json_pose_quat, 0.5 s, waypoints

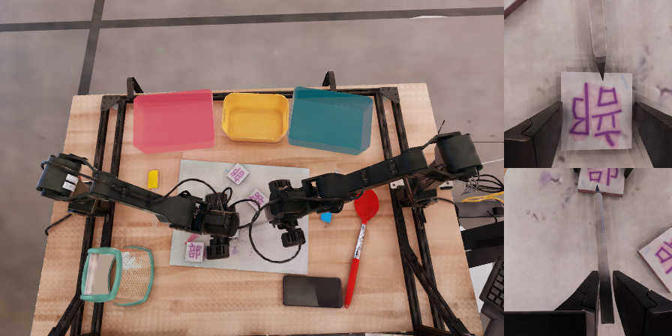R -59 -57 62, -10 50 -86, 98 18 -1, 8. L -75 73 20, 0 -37 -93, -100 -4 1, 49. Camera -220 -9 972, 33 1 -94, -3 -100 -2
{"right": {"position": [-0.059, -0.057, 0.062], "rotation": [0.207, -0.618, -0.740, -0.167], "gripper": 0.008}, "left": {"position": [-0.075, 0.073, 0.020], "rotation": [0.136, 0.707, -0.681, 0.133], "gripper": 0.049}}

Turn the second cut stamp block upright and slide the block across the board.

{"right": {"position": [-0.058, -0.057, 0.062], "rotation": [0.205, -0.619, -0.740, -0.165], "gripper": 0.000}, "left": {"position": [-0.074, 0.071, 0.022], "rotation": [0.182, 0.342, -0.919, 0.069], "gripper": 0.044}}
